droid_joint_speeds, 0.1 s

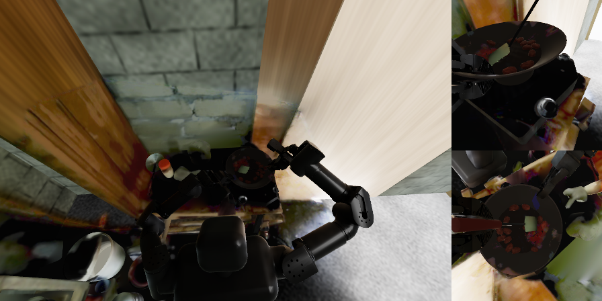R joints -116 -71 82 -114 -58 84 53, 455 -296 337, 30 33 -89, 79 -62 4, 17. L joints -57 29 -57 -108 -31 3 -65, 488 -82 194, 35 -62 -70, -34 62 -71, 6. Camera -65 -17 1179, 62 -4 -78, -10 -99 -3

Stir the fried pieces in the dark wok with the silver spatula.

[-0.03, 0.08, 0.15, 0.19, 0.23, -0.15, 0.18, 1.00, 0.00, 0.00, 0.00, 0.00, 0.00, 0.00, 0.00, 1.00]
